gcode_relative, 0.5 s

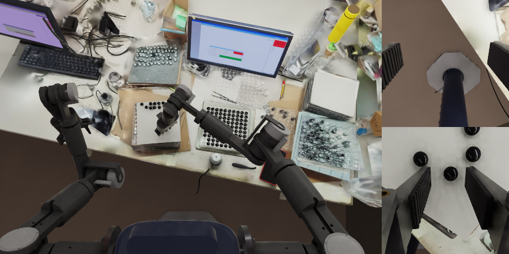R 519 87 107, 16 14 -98, 63 -77 -1, 34. L 445 422 198, -7 1 -100, 66 -75 -6, 75. Camera 45 -36 1356, 36 1 -93, 0 -100 -1

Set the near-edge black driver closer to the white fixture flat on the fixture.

T1 G91 G1 X0.2 Y0.8 Z-3.7 A0.1 B-0.1 C-0.1 S28.7
